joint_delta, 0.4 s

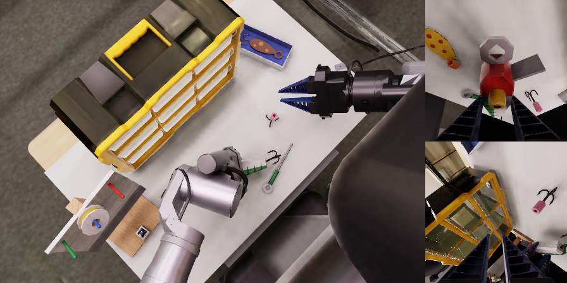R joints 18 -51 31 -91 1 -24 66, 259 -238 151, 72 47 -51, -67 29 -68, 22. L joints -32 21 -65 -85 41 56 -28, 212 -52 69, 0 -36 -93, 83 -53 20, 42. Camera 178 82 1016, 14 -14 -98, -71 -71 0

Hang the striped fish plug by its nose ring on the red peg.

R500500500500500500500499 L454686403176334578597459
